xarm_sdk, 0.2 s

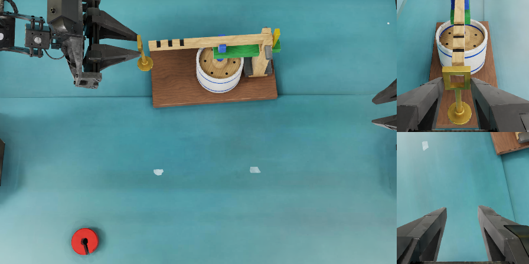R 53 -271 211, 10 60 -79, 99 -17 0, 25. L 190 115 152, 7 -92 -39, -100 -8 0, 24. Camera -157 4 837, 27 0 -96, 0 -100 0
right.set_servo_cartesian([53.2, -270.9, 210.5, -179.8, -37.6, 80.1])
right.set_gripper_position(325)
left.set_servo_cartesian([189.9, 114.9, 152.2, -179.3, -67.4, -86.2])
left.set_gripper_position(310)

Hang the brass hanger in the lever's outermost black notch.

right.set_servo_cartesian([53.6, -270.4, 209.8, -179.9, -37.4, 80.3])
right.set_gripper_position(338)
left.set_servo_cartesian([189.8, 111.1, 150.7, -181.7, -67.7, -84.1])
left.set_gripper_position(0)
